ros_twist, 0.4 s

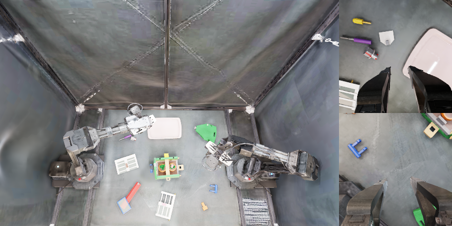R 26 -244 166, -24 24 -94, 70 71 1, 35. L 235 143 123, 25 20 -95, 59 -81 -1, 27. Camera -208 8 1243, 44 -2 -90, 0 -100 3

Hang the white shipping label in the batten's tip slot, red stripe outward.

right_twist: {linear: {x: 0.000, y: 0.000, z: 0.000}, angular: {x: 0.00, y: 0.00, z: 0.00}}
right_gripper: {position: 0.035}
left_twist: {linear: {x: 0.020, y: 0.058, z: -0.071}, angular: {x: -0.08, y: 0.05, z: 0.14}}
left_gripper: {position: 0.026}
